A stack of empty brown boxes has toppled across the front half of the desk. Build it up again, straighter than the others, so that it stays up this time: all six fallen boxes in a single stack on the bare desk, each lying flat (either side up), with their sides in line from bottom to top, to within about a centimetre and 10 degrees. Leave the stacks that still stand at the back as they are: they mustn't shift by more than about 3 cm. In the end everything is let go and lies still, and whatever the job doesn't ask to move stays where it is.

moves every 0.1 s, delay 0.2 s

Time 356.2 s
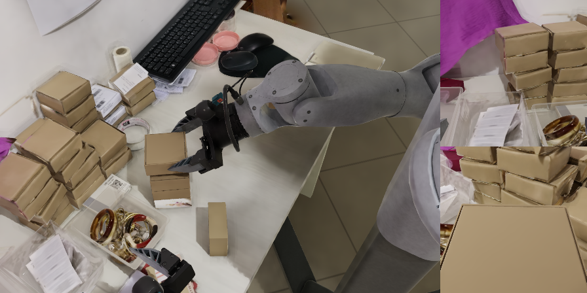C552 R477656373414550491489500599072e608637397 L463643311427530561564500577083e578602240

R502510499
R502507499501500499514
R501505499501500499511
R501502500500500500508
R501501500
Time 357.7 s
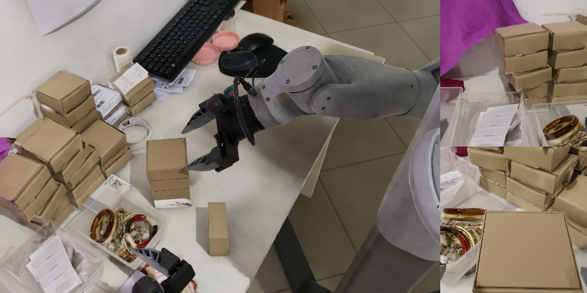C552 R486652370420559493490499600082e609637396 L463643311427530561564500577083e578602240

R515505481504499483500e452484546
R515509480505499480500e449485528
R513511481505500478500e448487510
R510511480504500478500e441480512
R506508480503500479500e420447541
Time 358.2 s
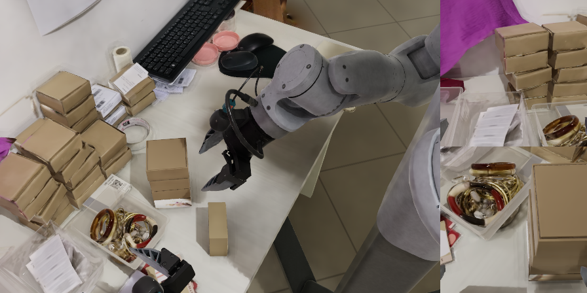C552 R494654360438578493492502600082e594631407 L463643311427530561564500577083e578602240

R502506487504500481500e418432543
R495503503508500484500e434438524
R493501500506500487500
R494499496503500493500
R497500495502501493500
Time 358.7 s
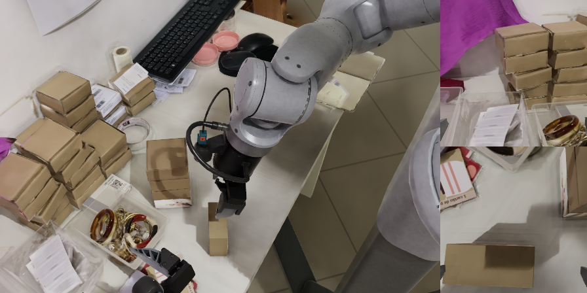C552 R500661351472596496493502600082e564611417 L463643311427530561564500577083e578602240

R502503494501501490500
R498501495502500492500
R499501496501500493500
R499501496501500493500
R500502496501500493500
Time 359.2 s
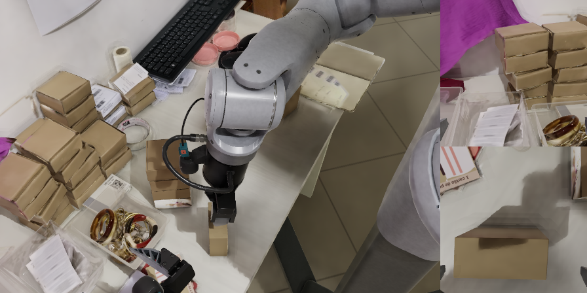C552 R500662348487599499494501600082e553602414 L463643311427530561564500577083e578602240

R499501497501500496500
R499501497501500496500
R501501497501500495500
R500500498501500497500
hold
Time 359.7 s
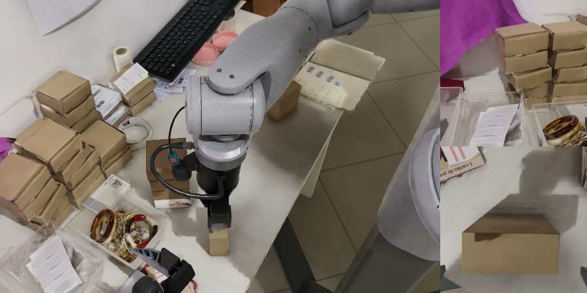C552 R501663346498600499495501600082e549598411 L463643311427530561564500577083e578602240

hold
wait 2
R500503500500500500500
R500507500
R501512499
R502516498
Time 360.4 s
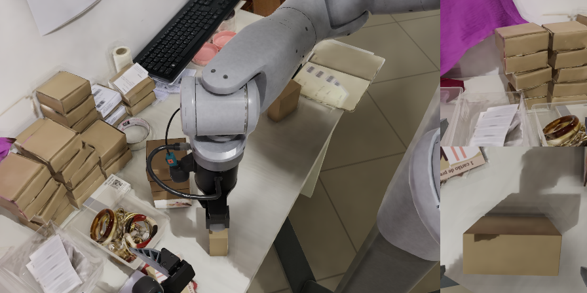C552 R500664346499600499495501600082e549598410 L463643311427530561564500577083e578602240

R502522497
R502527498
R503526497
R503523497
R503517497
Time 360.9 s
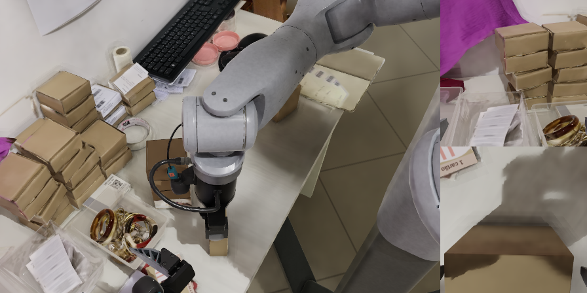C552 R500673346498600499495501600082e552604408 L463643311427530561564500577083e578602240

R503512498
R502507499500499499482
R501503499500499499482e504507495
R500501498500500500490e504507496
R501501498499501500492
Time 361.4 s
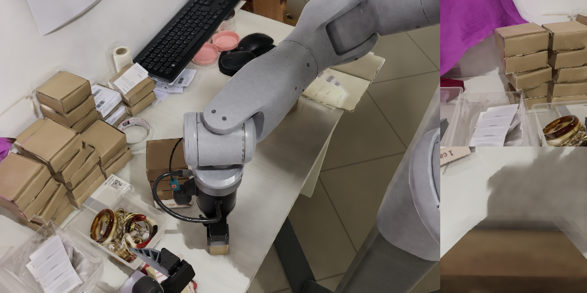C552 R501679346499600499494501600073e554608406 L463643311427530561564500577083e578602240

R501497499500500500492
R501492499500500500492
R499478501499500503490
R498467504499500507490
R496463507499500511490
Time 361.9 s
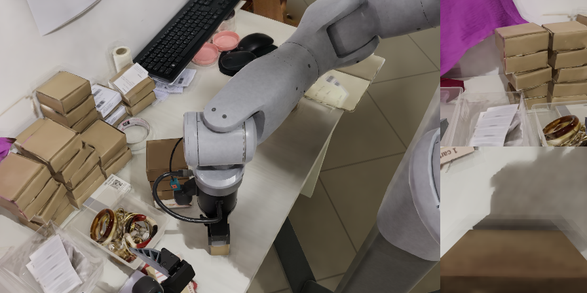C552 R501677346499600499494501600072e554608406 L463643311427530561564500577083e578602240

R497463507499500513490
R496464508499500516490
R495465508499500517490
R496467508499500518490
R494467510499500519490
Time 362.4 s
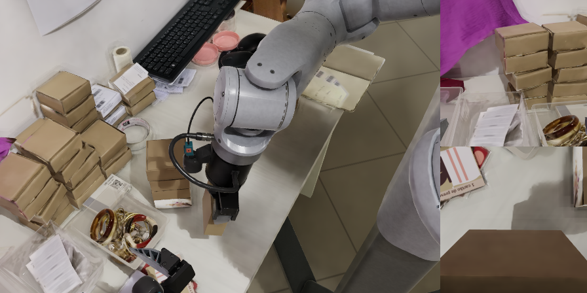C552 R500659348478597497493501600072e557605416 L463643311427530561564500577083e578602240

R494471513498500519490
R492474517498500520490
R491481521498500519490
R490486523498500518490e539520515
R487495524499501518490e544526510
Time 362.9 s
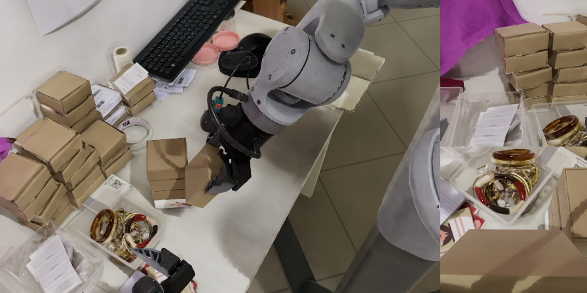C552 R495644353444583494492502600072e566605426 L463643311427530561564500577083e578602240

R488504520497501517490
R489508519498500517490
R488509520499501518490e539514505
R489511519499501518490e539518499
R492515517498501516490
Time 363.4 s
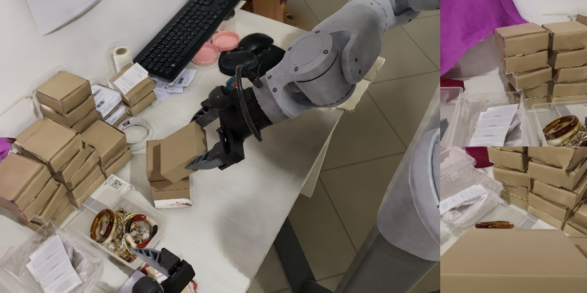C552 R486640363418556490490502599072e583611433 L463643311427530561564500577083e578602240

R492513516498501516490
R493512514499501516490e525515491
R497510509500501509490e522517487
R499512507498501508490
R495504505499500512490
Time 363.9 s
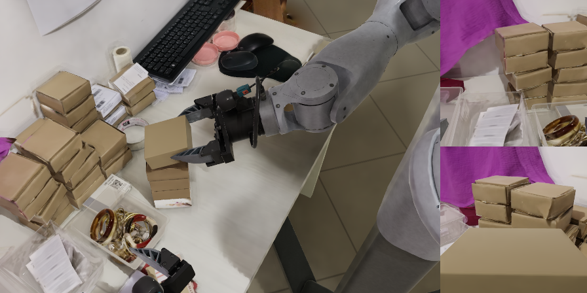C552 R480643369405528489489501599072e596617432 L463643311427530561564500577083e578602240

R497509507500501509490e514514485
R498506504499501508490e516517482
R498507505498501507490
R498506504499501507490
R498503504500501505490e509510486
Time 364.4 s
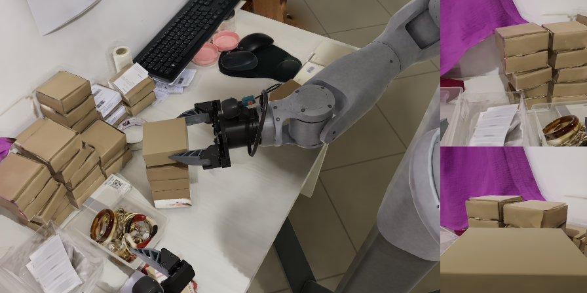C552 R478645371401510489489501599072e603623426 L463643311427530561564500577083e578602240

R498504502500500504490e510512484
R498505504498501505490
R499504503499501503490
R500502501
hold
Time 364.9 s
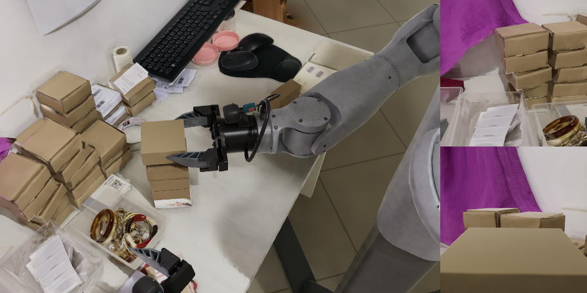C552 R477647372401500489489501599072e605627421 L463643311427530561564500577083e578602240

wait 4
R501504501
R502508501
R501510501
R501509499e505506490
R501506498501500500514e506506489
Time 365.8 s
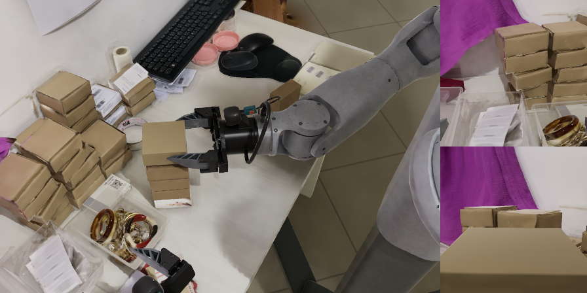C552 R477648373401499489489501599072e606628420 L463643311427530561564500577083e578602240

R501505500500501499511
R500502500500500500508
R500500500
R503495500
R506489501
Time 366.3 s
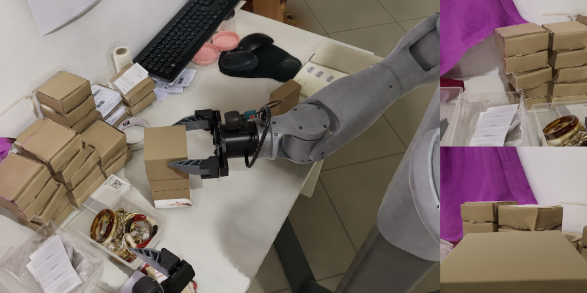C552 R478650373401499489489500599082e607629418 L463643311427530561564500577083e578602240

R509483502
R511480503e514497504
R517486508499501498500e521495506
R523493514498502496500
R528502520498503493500
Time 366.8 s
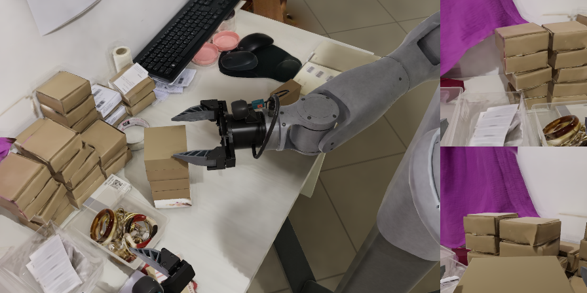C552 R481643373401499489489500599082e612627420 L463643311427530561564500577083e578602240

R530505523498503492500
R521505516498502494500
R520507517498503494500
R524509521497504492500
R521508519498503492500
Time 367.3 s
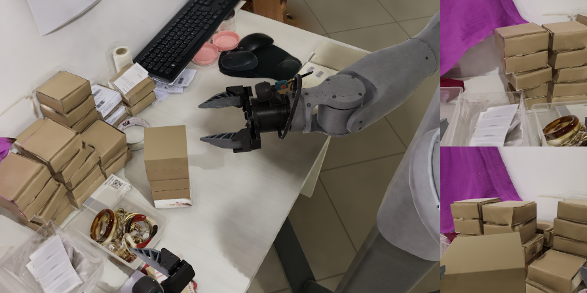C552 R493643382401510494494506600082e623621426 L463643311427530561564500577083e578602240

R521508520498503491500
R524510524497504489500e522482508
R520509519498504492500e518486505
R520509519497504491500
R522511523495505487500
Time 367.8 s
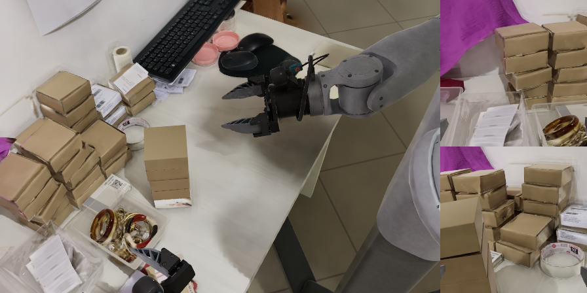C552 R504648393403525500503511599082e632613431 L463643311427530561564500577083e578602240

R516506519498504491500
R516506518498504490500
R521511523495506485500
R522508527496507484500
R521508526496507484500
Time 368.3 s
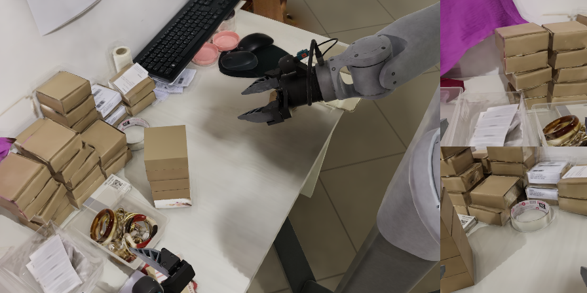C552 R513653403411545505514517597082e637605436 L463643311427530561564500577083e578602240

R519507524495507484500e505485506
R518506524495507484500e503488505
R516505521495507485500
R515504521495507485500
R513502520495507485500
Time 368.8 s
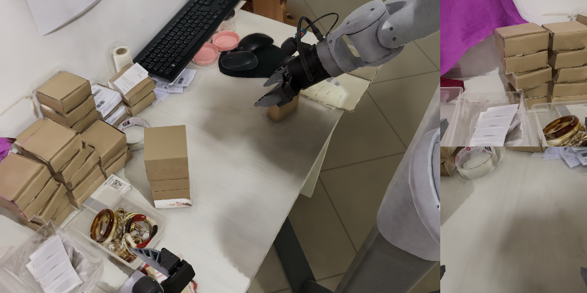C552 R524659415430571510533520592082e639597440 L463643311427530561564500577083e578602240

R511502520496507485500
R509502519496507485500
R508501516495507486500
R506500515495507487500
R506500514495507487500
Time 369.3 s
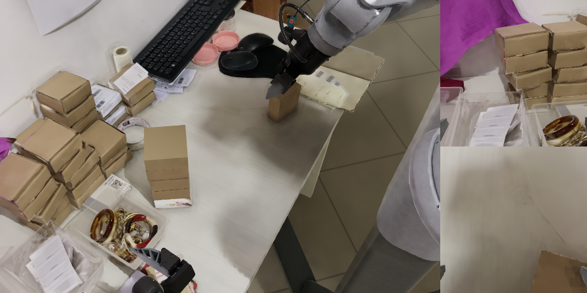C552 R533662423457590509550516585082e635597442 L463643311427530561564500577083e578602240

R505500512496507487500
R504500510496506488500
R499499506497503494500
R499499506498503495500
R504501504497504492500e487490510
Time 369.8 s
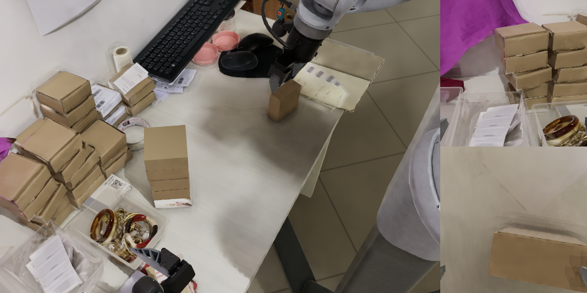C552 R537663429480598505563509577082e627601443 L463643311427530561564500577083e578602240

R502500505498503494500e487486512
R501498510500503494500
R503499507499504493500
R501500503498503495500e490491507
R500500503498502496500e492487508
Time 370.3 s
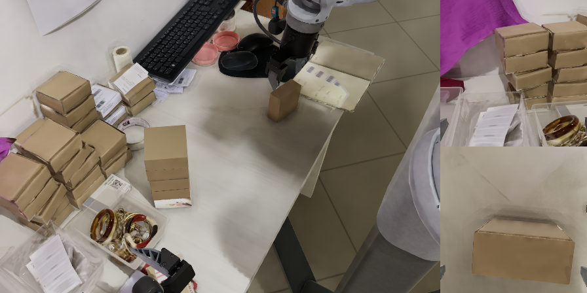C552 R539664431493600502568503574082e622598446 L463643311427530561564500577083e578602240

R501498508499502496500
R500498506
R500499502
hold
hold
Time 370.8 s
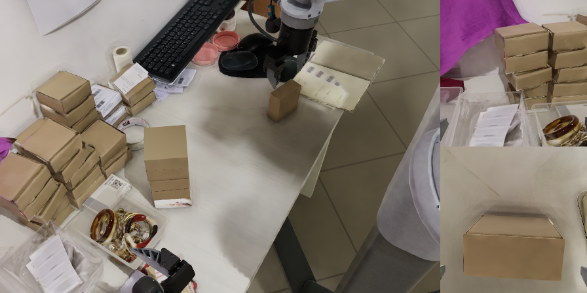C552 R540664432499600499570501571082e618596447 L463643311427530561564500577083e578602240

R500502500500501500500
R501505499501502500500
R501510498501503500500
R501514497e497493504
R501520498e496493504
R501523505
R501523502
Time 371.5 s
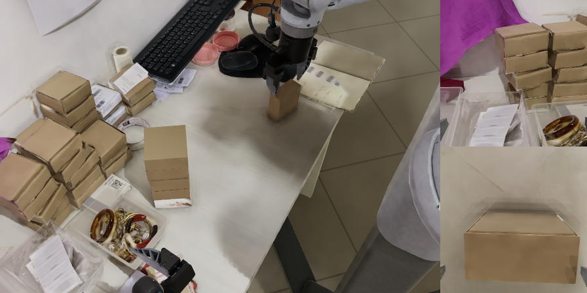C552 R540669430499600499572501570082e617596447 L463643311427530561564500577083e578602240

R501523498
R501517498
R501512498e496497502
R501507500499501499482e496493504
R500501504500501500482
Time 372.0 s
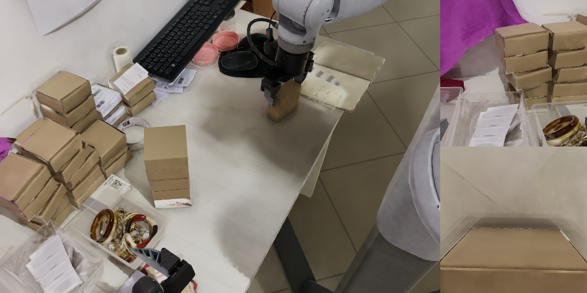C552 R540679431499600500572501569082e616597447 L463643311427530561564500577083e578602240

R499499503501501501490
R500499502501500500492
R500495500500500500492
R500491500500500500492
R494486495501499502490
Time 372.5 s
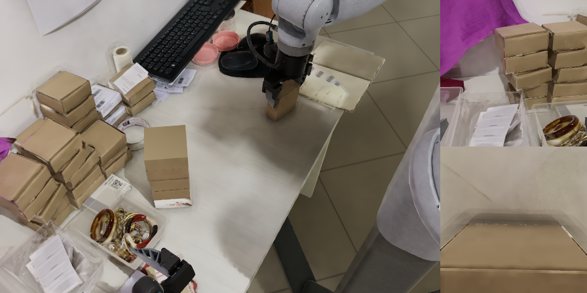C552 R540680431500600499573501569072e615596448 L463643311427530561564500577083e578602240

R487483490502498504490
R481480482502497506490e491495503
R477478477503497508490e489497503
R473475474504495510490
R472475471503494511490
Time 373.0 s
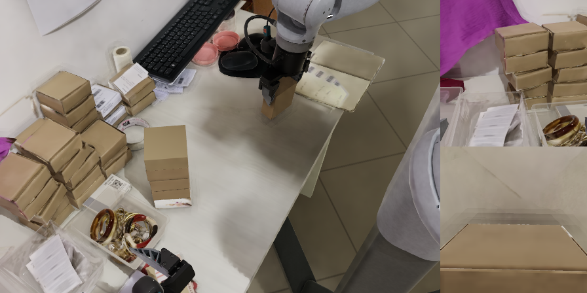C552 R536672426494600502571503570072e613595448 L463643311427530561564500577083e578602240

R472475469503494512490
R472474470505494512490
R473474470505493513490
R473474469504492514490
R475476471505492515490
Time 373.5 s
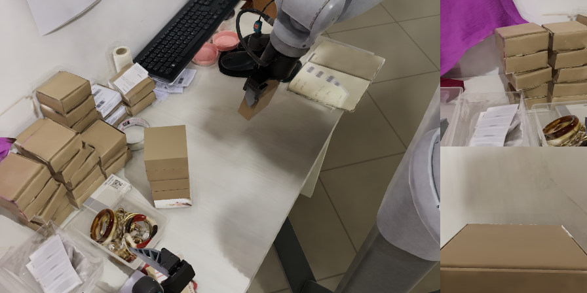C552 R522660413474596509563510577072e607597448 L463643311427530561564500577083e578602240

R476476472505492515490
R479477472504492515490
R478477474505492516490
R480480475505492515490
R481481475505492515490
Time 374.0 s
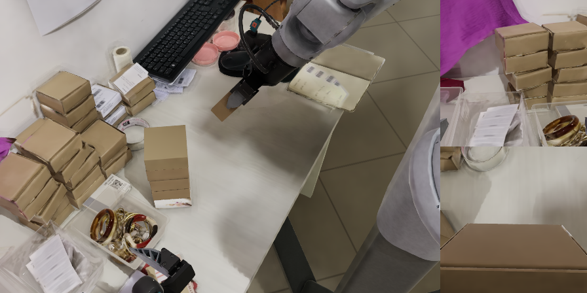C552 R509647400447584513548517586072e601601445 L463643311427530561564500577083e578602240

R482482476505492516490e499519488
R483484476505492516490e503522486
R484490477504492514490
R483491478505492514490
R482494482505492514490e507519486
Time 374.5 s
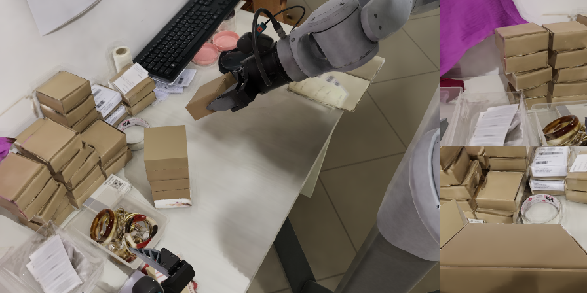C552 R498636390423562512530519594072e599608441 L463643311427530561564500577083e578602240

R482498482505492514490e510523483
R485506484504494513490
R485507485504494513490
R485508487505493513490e508515487
R486508489505493513490e511517484
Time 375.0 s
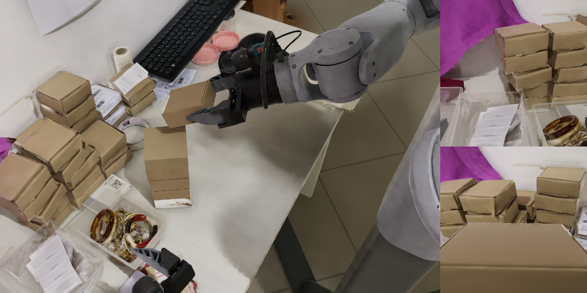C552 R488633381407537505511515598072e601615435 L463643311427530561564500577083e578602240

R489512491503495511490
R490510493504496510490
R494507495503497506490e507511487
R495505496502497505490e510513485
R495506496501497506490
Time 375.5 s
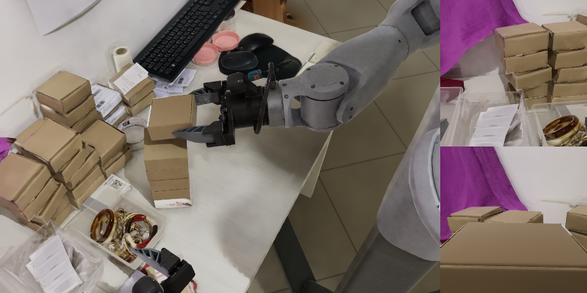C552 R481635376401515497498507600072e603620431 L463643311427530561564500577083e578602240

R495507497502498505490
R496504497502498505490
R496502496501497505490e505509489
R496503497502498505490e506510487
R499504499
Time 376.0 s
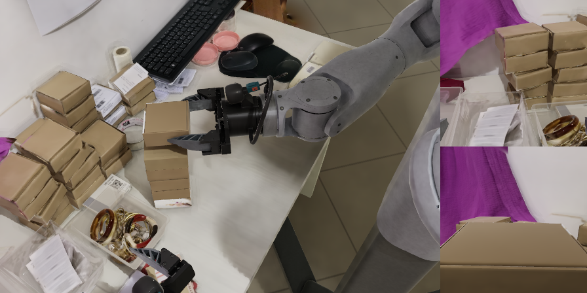C552 R479637374400505492492503600072e605623427 L463643311427530561564500577083e578602240

R499504498500499502490
R497501498501498503490
R498502499
Re503504495
Re503504495
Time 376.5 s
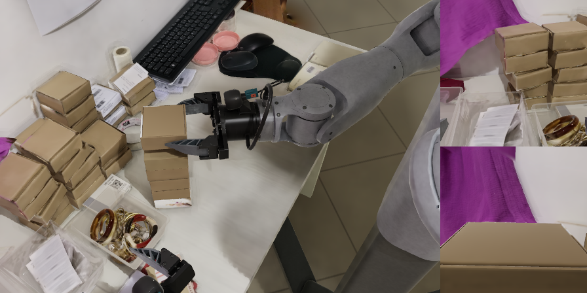C552 R477638373401501490490501600072e606625423 L463643311427530561564500577083e578602240

hold
hold
hold
R500505500
R500510499
R501512499
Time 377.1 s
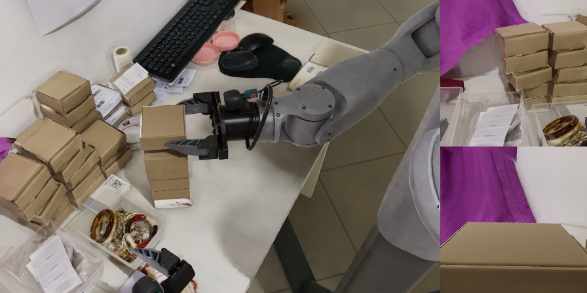C552 R477638373401500490490500599072e606626422 L463643311427530561564500577083e578602240

R501511498
R501507499500500500514e504505492
R501503499500499500511e505505493
R501501500499500500508
hold
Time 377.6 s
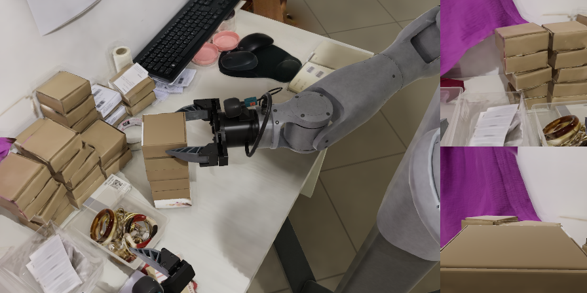C552 R477642373401500489489500599078e607627420 L463643311427530561564500577083e578602240

R503494500
R506488501
R509481501
R511479502
R511476502
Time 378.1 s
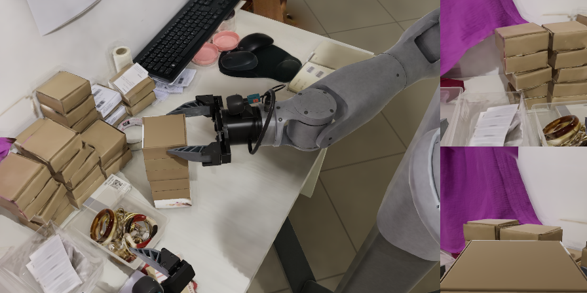C552 R479639372401500489489500599082e609627421 L463643311427530561564500577083e578602240

R511475502
R510476502
R509478502
R507483501e508499501
R506486501e507500499
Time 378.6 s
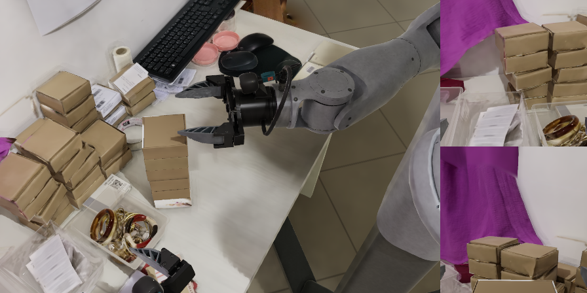C552 R484628373401500489489500599082e613625424 L463643311427530561564500577083e578602240

R504493500
R502498500
hold
hold
hold
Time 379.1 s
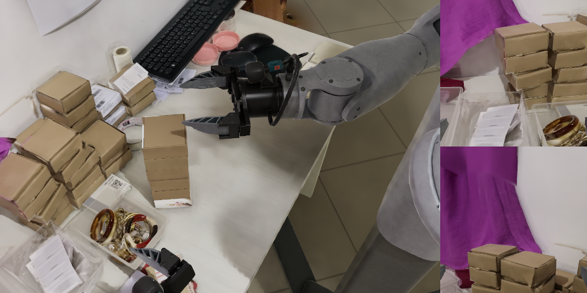C552 R486623374401500490490500599082e615624425 L463643311427530561564500577083e578602240

hold
hold
hold
hold
hold
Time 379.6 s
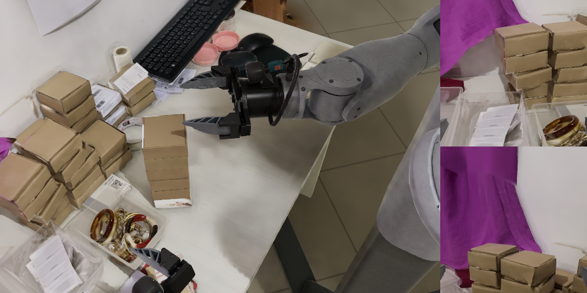C552 R486624374401500489489500599082e615624425 L463643311427530561564500577083e578602240

hold
hold
hold
hold
hold
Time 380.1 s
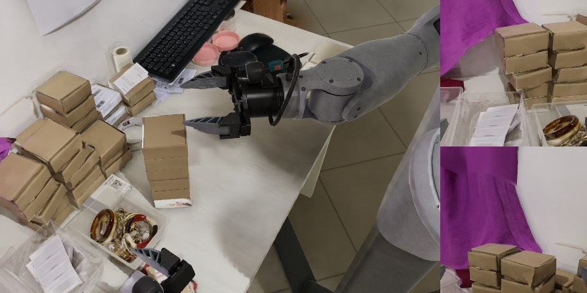C552 R486623374401500489489500599082e615624425 L463643311427530561564500577083e578602240

done
